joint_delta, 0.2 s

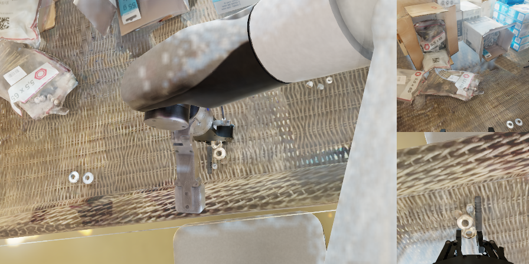R joints 107 19 -130 -108 7 1 52, 310 -60 11, 0 0 -100, 16 99 0, 23. L joints 78 36 -83 -125 -56 30 -51, 261 436 222, 75 -32 -58, -40 -92 0, 69. Camera 113 -215 711, 29 25 -92, -7 -96 -28

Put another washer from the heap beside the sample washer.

R501499501508505489503494
